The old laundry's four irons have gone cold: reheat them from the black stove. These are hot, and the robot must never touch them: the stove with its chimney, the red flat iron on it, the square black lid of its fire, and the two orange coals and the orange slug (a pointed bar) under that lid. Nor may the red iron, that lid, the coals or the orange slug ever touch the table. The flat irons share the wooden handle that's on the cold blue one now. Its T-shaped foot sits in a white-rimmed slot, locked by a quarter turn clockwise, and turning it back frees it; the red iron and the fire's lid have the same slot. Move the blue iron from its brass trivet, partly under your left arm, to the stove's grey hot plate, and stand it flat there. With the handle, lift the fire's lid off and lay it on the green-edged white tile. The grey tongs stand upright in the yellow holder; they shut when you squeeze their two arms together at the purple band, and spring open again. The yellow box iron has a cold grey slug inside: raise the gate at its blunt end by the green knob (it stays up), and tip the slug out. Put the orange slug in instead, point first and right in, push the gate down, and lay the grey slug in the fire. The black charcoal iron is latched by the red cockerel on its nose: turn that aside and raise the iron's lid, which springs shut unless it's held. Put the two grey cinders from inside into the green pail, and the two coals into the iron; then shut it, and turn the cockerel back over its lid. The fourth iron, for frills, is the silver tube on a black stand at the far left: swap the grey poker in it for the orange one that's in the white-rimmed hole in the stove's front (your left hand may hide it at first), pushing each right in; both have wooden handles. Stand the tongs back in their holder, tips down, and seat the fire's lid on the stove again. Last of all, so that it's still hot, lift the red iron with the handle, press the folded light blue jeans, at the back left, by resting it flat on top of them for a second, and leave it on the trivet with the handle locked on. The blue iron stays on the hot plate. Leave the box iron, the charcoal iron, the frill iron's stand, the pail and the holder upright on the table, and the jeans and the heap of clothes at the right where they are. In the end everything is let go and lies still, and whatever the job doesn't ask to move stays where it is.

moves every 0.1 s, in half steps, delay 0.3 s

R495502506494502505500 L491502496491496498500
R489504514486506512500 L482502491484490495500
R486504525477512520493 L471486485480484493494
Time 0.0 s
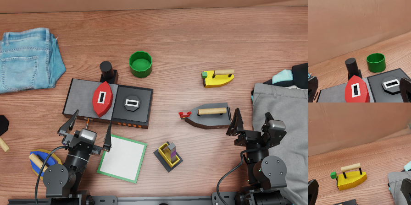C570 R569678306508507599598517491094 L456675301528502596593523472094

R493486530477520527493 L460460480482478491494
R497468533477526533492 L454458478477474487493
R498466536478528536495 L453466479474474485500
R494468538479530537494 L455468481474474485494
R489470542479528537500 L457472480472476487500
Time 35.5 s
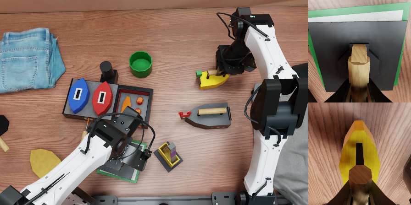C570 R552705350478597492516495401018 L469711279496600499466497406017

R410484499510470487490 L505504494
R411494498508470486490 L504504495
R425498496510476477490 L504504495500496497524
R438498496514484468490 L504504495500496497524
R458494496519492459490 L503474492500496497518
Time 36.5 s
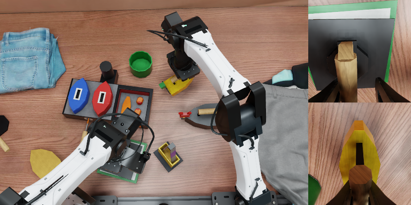C570 R520701345509600502547497412018 L468707276495600495468494405039

R509492517514506485490 L539438502503454472505
R511492516511506488490 L541440499503450470500
R515488519509504492490 L542442497503448470500
R523484523506504495490 L544442495503448470500
R535480524504504498490 L548444493503448470505
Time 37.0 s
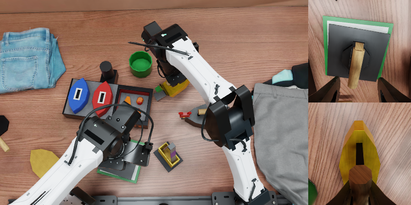C570 R518701343522597508546497411018 L474695277508600498490499401046

R545478527502502501490 L552446492503446470505
R553482530499500504490 L559450492507446470500
R551484532497498510490 L562454492509444469500
R549488527495496514490 L556462492508444473500
R542492524496494515490 L542472491506446479500
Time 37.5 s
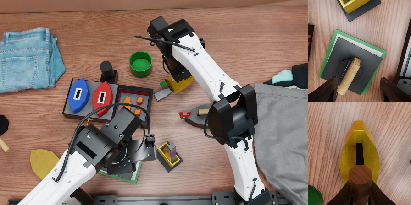C570 R524699347523597508542498409018 L482689274522597505519501402050

R533496520495492514490 L529484495504452485500
R514494511497492510490 L510490500503462492500
R509494512497492510490 L506490505505468494505
R507496510498492509490 L506488505506472492505
R511498516498494509490 L509488504508476493500
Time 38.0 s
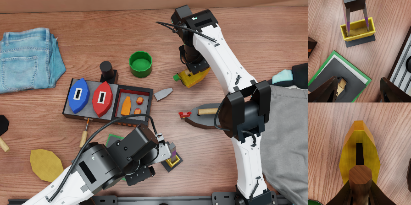C570 R535698352516599504541497409018 L493685271533593515543500410050

R515502514497496508490 L506488505508478493500
R513502512498496509490 L506488505506480495500
R511504508497496508490 L506488505506480495500
R511504508497496508490 L508486506508480493500
R505504506498496506490 L504488508508484496500
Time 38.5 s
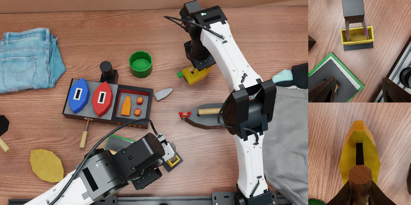C570 R537698354512599504542498409018 L496685270535592520553499415054

R501502506499496504490 L497490510507488498500
R498502503498496503490 L494490511507492498500
R495502504 L496492509506494499500
R496502505 L496492509506496499500
R496502505 L496490509506496499500
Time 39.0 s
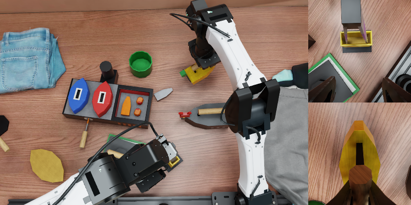C570 R539698354510599503542498409018 L498684270535591524558499419054

L497492508506496499500
L498492506
L499492502
L500494500
L501496498
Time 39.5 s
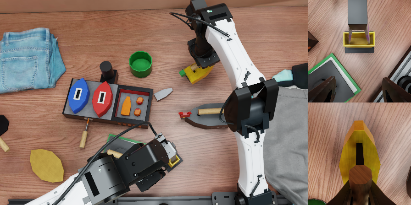C570 R538698355509600502543498410018 L497684271534590526560500420054

hold
hold
L522510517501498498496
L540522530501496498500
L543530535500494500500
L531534531498494503500
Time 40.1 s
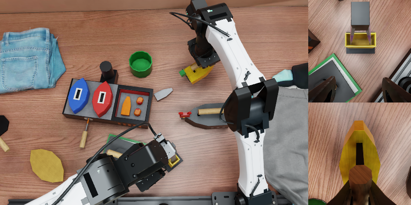C570 R539698355508600502543498410018 L498683272535589528560501420053

L525530527
L518528526
L509524522
L505522519498496503495
L507520518498498503495
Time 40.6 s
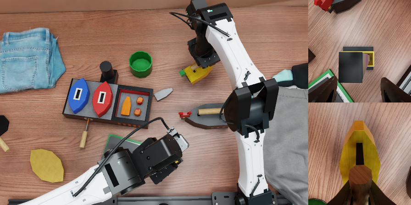C570 R539698355508600502543498410018 L507688277536589529561501421051

L507522518
L508520516
L508518516
L508518516
L505514514
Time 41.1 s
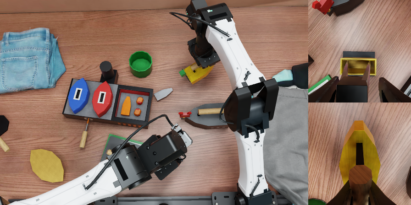C570 R539698355508600502543498410018 L509690279536589529562501421047

L502512511
L500508510
L500508510
L500508510
L498508509
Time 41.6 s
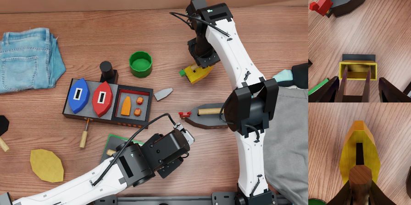C570 R539698355508600502543498410018 L510692280535589529562501422047

L499506504
hold
hold
hold
hold
hold
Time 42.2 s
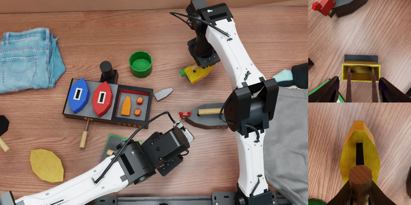C570 R539698355508600502543498410018 L510693281534589529563501422047

L502500497500500500489
L505500494500500500489
L505500494500500500485
L505500494500500500490
L504500495501500498495
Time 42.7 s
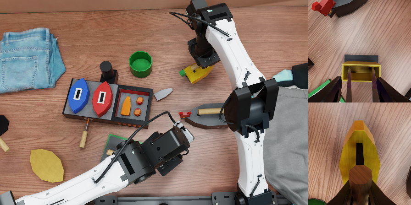C570 R539698355508600502543498410018 L510693281534590529563501422039

L504500495
L501500496
L499502494
L499502494
L499502494
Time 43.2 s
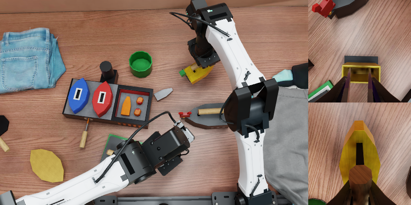C570 R539698355508600502543498410018 L510693282535589529563501422028

L498492493500500497500
L496480492502502494500
L489456492507502488500
L481436488509502482500
L474422485511500478500
L472420484514500475500
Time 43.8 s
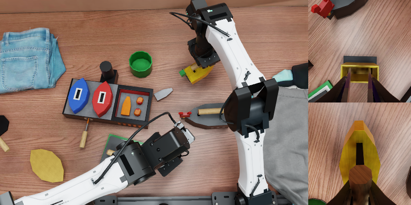C570 R539698355508600502543498410018 L510690281537588530562501422028

L478442489511500483500
L482442497509494492500
L485438504507488500500
L492420511510486497500
L481424541510474493500
